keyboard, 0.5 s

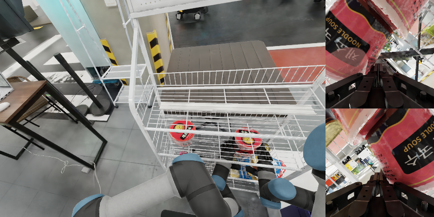R 424 838 349, 28 -1 96, -74 -64 21, 2. L 279 842 405, 53 -2 85, -62 67 40, 1. Camera 1400, -14 75 64, 98 19 0

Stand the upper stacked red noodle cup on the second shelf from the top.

R> a1 r8 s3 x1 L> a1 r8 s2 x1
